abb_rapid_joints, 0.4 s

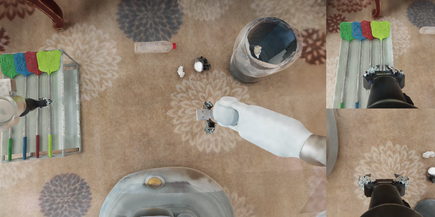R joints 5 45 -83 83 23 -29 -31, 388 -249 86, 1 6 -100, 100 -1 1, 100. L joints -33 -24 102 -86 -119 24 -19, 481 440 213, 27 2 -96, 5 -100 0, 20. Camera 309 -32 1063, 14 -2 -99, -4 -100 1
T_ROB_R: MoveAbsJ [5.3,44.8,-83.2,82.6,22.7,-28.9,-31.5], vmax, fine, tool0;
T_ROB_R: g_MoveTo 99.9;
T_ROB_L: MoveAbsJ [-32.9,-23.6,102.0,-85.8,-119.3,24.3,-19.0], vmax, fine, tool0;
T_ROB_L: g_MoveTo 19.8;

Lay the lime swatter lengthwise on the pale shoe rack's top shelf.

T_ROB_R: g_MoveTo 101.0;
T_ROB_L: MoveAbsJ [-43.5,-17.3,100.1,-95.6,-120.2,32.3,-30.4], vmax, fine, tool0;
T_ROB_L: g_MoveTo 20.4;
